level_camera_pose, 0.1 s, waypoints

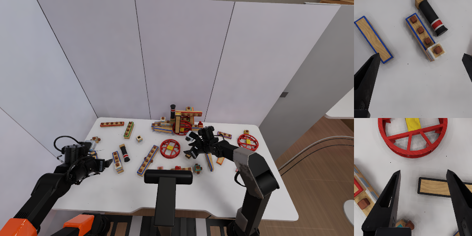R 85 712 451, -58 72 39, 55 -1 83, 53. L -331 633 334, 3 72 69, 100 0 -5, 97. Camera 808, 3 72 70, 100 -4 0
R521678363442572539555499583053 L417658333503572569600500495097

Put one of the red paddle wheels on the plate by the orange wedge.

R511684369437572528541501591052
